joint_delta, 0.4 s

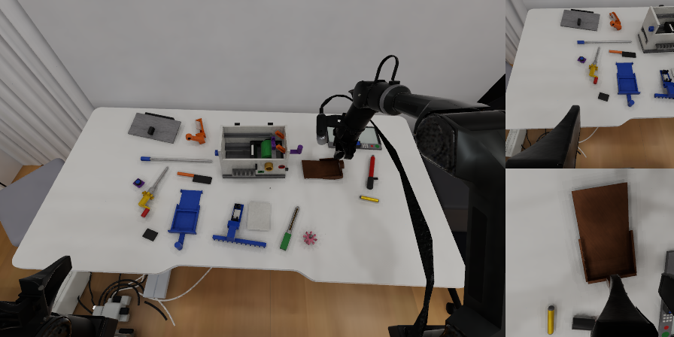R joints 7 139 -104 3 53 -83, 480 -241 95, 6 5 -100, 99 -9 6, 38. L joints -2 -2 -28 1 73 -3, 84 305 340, 76 0 -65, -2 -100 -2, 100. Camera 22 -2 684, 54 2 -84, 3 -100 0

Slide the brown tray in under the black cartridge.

R477506508488511422501
